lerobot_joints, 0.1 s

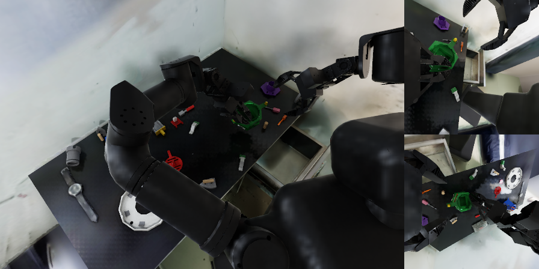R joints 37 -132 -49 -127 -68 25 25, 426 -45 188, 27 54 -80, 91 13 39, 94. L joints 62 135 54 -95 43 -23 -58, 413 62 133, -23 -59 -77, -67 67 -32, 7. Camera -29 326 767, 54 -12 -83, -21 -98 1
{"right_j1.pos": 36.6, "right_j2.pos": -132.0, "right_j3.pos": -48.8, "right_j4.pos": -127.3, "right_j5.pos": -67.9, "right_j6.pos": 25.3, "right_j7.pos": 24.9, "right_grip.pos": 100, "left_j1.pos": 62.4, "left_j2.pos": 134.9, "left_j3.pos": 54.3, "left_j4.pos": -95.5, "left_j5.pos": 42.9, "left_j6.pos": -22.7, "left_j7.pos": -58.3, "left_grip.pos": 8}

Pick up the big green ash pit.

{"right_j1.pos": 36.6, "right_j2.pos": -132.1, "right_j3.pos": -49.0, "right_j4.pos": -127.4, "right_j5.pos": -68.0, "right_j6.pos": 25.3, "right_j7.pos": 24.7, "right_grip.pos": 100, "left_j1.pos": 63.0, "left_j2.pos": 137.0, "left_j3.pos": 55.9, "left_j4.pos": -93.3, "left_j5.pos": 41.5, "left_j6.pos": -26.1, "left_j7.pos": -58.9, "left_grip.pos": 0}
